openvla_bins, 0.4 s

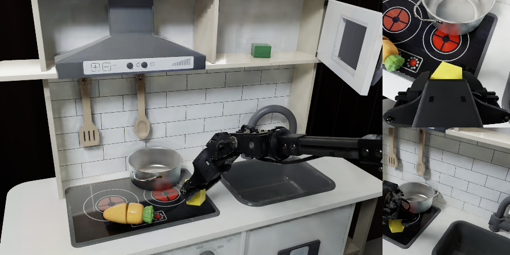R 9 115 656, -44 58 69, 71 -25 66, 37. Camera 410, 3 -92 -38

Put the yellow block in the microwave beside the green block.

127 130 128 123 130 124 0
